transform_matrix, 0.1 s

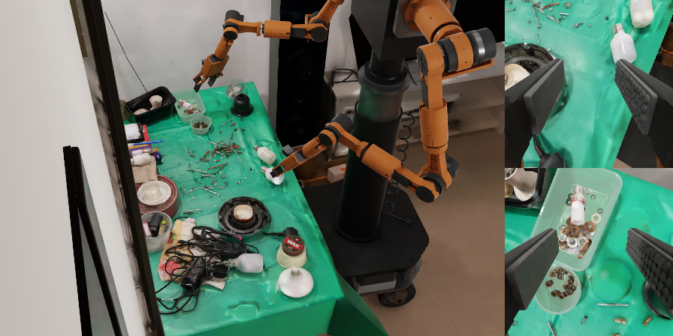R 526 -450 136, 30 -32 -90, -86 -50 -11, 58. L 345 91 173, 29 -50 -82, -87 -50 0, 45. Base. Camera 703 1499 1616, -13 -70 -70, -98 19 0
right matrix: 0.417 -0.857 0.302 0.526 -0.801 -0.504 -0.323 -0.450 0.429 -0.107 -0.897 0.136; gripper: 0.058
left matrix: 0.406 -0.868 0.286 0.345 -0.713 -0.497 -0.495 0.091 0.572 -0.003 -0.820 0.173; gripper: 0.045
base: 0.000 0.000 0.000

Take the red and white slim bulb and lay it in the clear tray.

right matrix: 0.418 -0.857 0.302 0.514 -0.801 -0.505 -0.323 -0.445 0.429 -0.107 -0.897 0.150; gripper: 0.060
left matrix: 0.405 -0.868 0.286 0.345 -0.713 -0.496 -0.495 0.091 0.572 -0.004 -0.820 0.173; gripper: 0.046
base: 0.000 0.000 -0.001
